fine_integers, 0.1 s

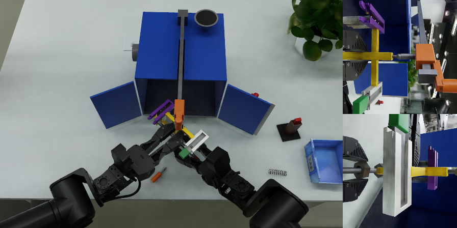R 482 -10 49, 66 63 -41, 70 -72 1, 33. L 492 -2 136, 70 -71 -7, -71 -70 -1, 14. Camera 159 4 871, 46 2 -89, 1 -100 -1
48176,-959,4938,-21686,-8911,-14157,3329,49169,-205,13648,18221,-7744,17157,1417

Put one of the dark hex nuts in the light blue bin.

45369,-3836,4942,-21695,-8890,-14172,0,49150,-205,13648,18208,-7733,17180,0
